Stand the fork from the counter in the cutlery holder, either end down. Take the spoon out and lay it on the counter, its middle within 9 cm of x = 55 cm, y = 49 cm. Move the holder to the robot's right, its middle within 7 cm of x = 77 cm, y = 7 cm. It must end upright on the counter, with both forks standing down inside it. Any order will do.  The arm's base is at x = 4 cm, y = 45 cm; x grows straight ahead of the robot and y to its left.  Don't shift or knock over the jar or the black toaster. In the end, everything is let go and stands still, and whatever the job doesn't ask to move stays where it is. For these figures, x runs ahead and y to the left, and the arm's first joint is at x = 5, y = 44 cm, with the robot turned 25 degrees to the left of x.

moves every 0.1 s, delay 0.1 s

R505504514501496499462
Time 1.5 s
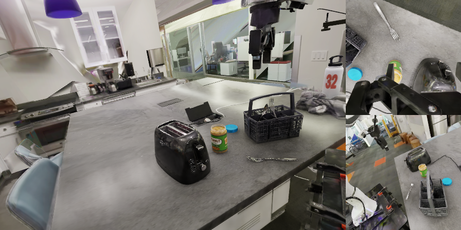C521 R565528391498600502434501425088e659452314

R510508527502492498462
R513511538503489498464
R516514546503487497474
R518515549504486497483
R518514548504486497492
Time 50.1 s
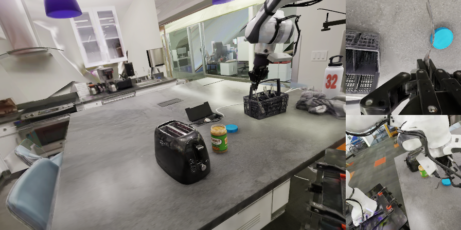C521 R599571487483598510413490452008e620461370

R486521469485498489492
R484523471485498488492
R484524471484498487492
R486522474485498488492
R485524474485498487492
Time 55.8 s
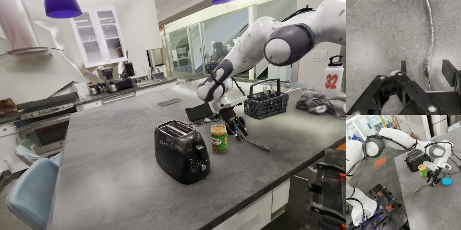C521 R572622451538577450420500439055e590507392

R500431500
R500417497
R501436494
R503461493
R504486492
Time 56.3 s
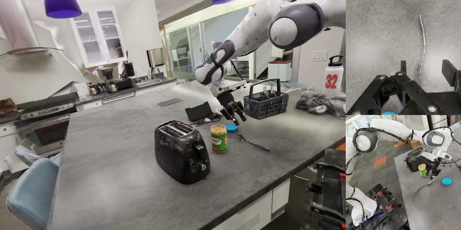C521 R570600453537579451420499439055e592497389

R505500493498500497500
R505504494498499497500
R503502498
hold
R500499503
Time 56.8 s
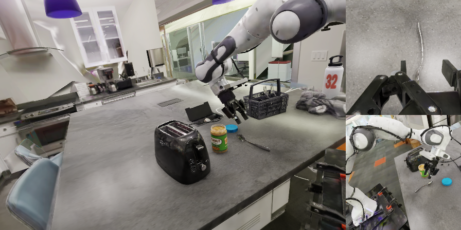C521 R572599451538577450421500439055e592494388

R499499504
R499500504
R498500504
R498501503
R498501502
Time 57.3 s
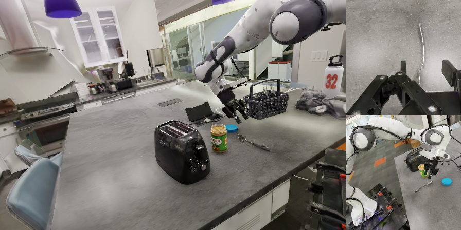C521 R572598451539577450421501439055e592495387

hold
hold
hold
hold
hold
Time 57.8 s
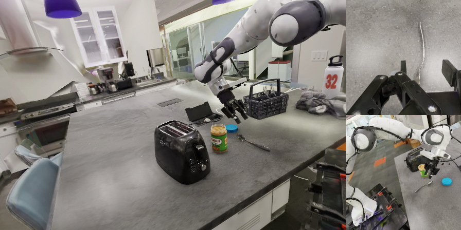C521 R572599452539577450421501439055e591496388

R501514499
R503529499
R503544499
R502539500
R501543501
R499544503501501503500
R497537504501502503500
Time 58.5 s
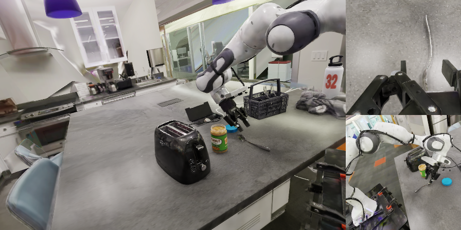C521 R574610451542576450422502438055e590502390

R496530504501502503500
R496522505501502504500
R497514507501502504500
R498508508501502504500
R500505508501502504500
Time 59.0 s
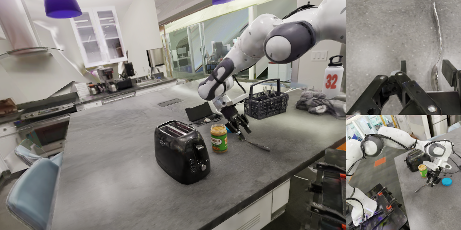C521 R576619452542576450422502438055e590507392

R501504508501502504500
R501504507500502503500
R502505507500501503500
R501504506
R502503505
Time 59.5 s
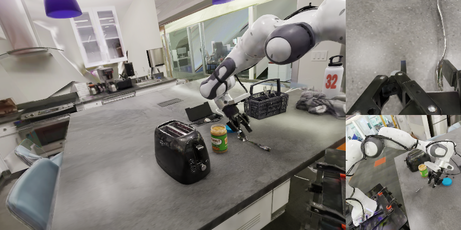C521 R578619455541576450421501438055e591508393

R501497504
R501491504
R501473503
R501456501
R500441500
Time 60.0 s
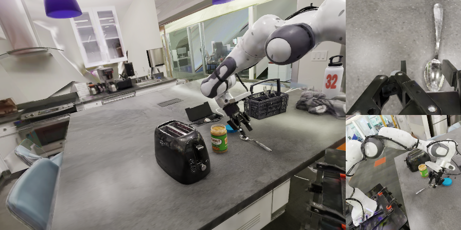C521 R579617457540577450421500438055e592507394

R500431499
R501446497
R502466496
R503486494
R505498493
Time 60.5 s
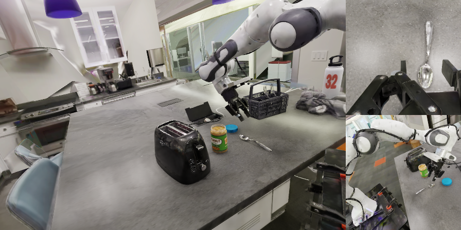C521 R578599458538578450421499439055e594499392

R506501492
R505500493
R502499495
R500497497
R498497499
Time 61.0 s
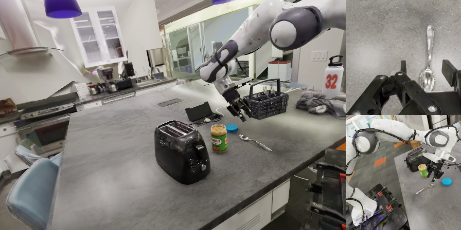C521 R580599457539576448421500439055e594498391

R498497500
R498499500
hold
R500502501
R500502501
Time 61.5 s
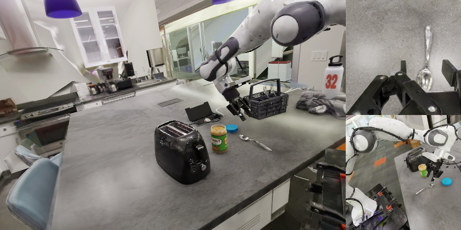C521 R579598456539577449421499439055e595496390

R500502501
hold
hold
hold
hold
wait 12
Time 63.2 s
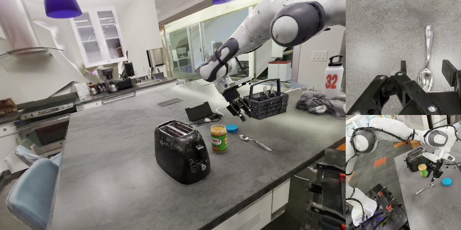C521 R579599456539577450421500439055e595497391

hold
hold
hold
hold
hold
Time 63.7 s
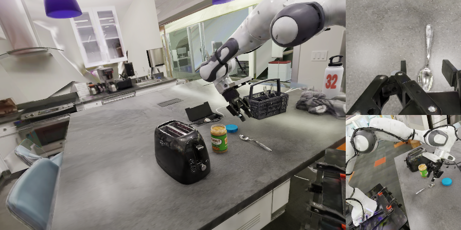C521 R579599457539577450421500439055e594497391

done
